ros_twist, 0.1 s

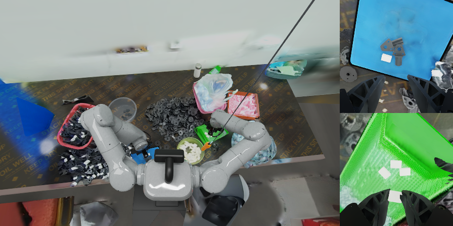R 402 -312 63, 9 -2 -100, 42 91 2, 22. L 214 179 75, 2 1 -100, -52 86 0, 37. Camera -134 3 1358, 46 0 -89, 3 -100 2

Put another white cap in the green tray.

right_twist: {linear: {x: -0.007, y: -0.009, z: -0.080}, angular: {x: 0.00, y: 0.00, z: 0.00}}
right_gripper: {position: 0.000}
left_twist: {linear: {x: -0.056, y: -0.021, z: -0.046}, angular: {x: -0.06, y: 0.03, z: -0.01}}
left_gripper: {position: 0.038}
